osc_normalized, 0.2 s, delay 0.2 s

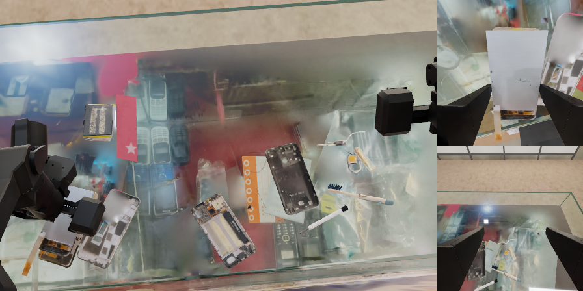R 345 -289 299, 78 3 -63, 3 -100 -1, 86. L 275 321 40, -3 0 -100, -35 -94 1, 64. Camera -6 49 920, 42 -4 -91, -9 -100 0

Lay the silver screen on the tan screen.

[0.000, 0.000, 0.000, 0.000, 0.000, 0.000, -1.00, -0.001, 0.000, -0.062, 0.000, 0.000, 0.000, -0.35]
